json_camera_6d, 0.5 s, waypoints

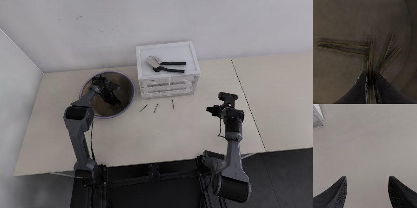R 329 36 865, 16 -5 99, 97 21 -15, 50. L -273 -1 1069, 7 51 86, 87 39 -31, 7. Camera 988, -2 -46 -89
{"right": {"position": [0.329, 0.036, 0.865], "rotation": [0.196, -0.978, -0.077, 0.968, 0.205, -0.147], "gripper": 0.050}, "left": {"position": [-0.273, -0.001, 1.069], "rotation": [0.495, -0.764, 0.413, 0.866, 0.394, -0.309], "gripper": 0.007}}

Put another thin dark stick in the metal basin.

{"right": {"position": [0.329, 0.035, 0.865], "rotation": [0.195, -0.978, -0.079, 0.968, 0.205, -0.147], "gripper": 0.050}, "left": {"position": [-0.265, -0.005, 1.057], "rotation": [0.470, -0.786, 0.402, 0.879, 0.375, -0.295], "gripper": 0.028}}
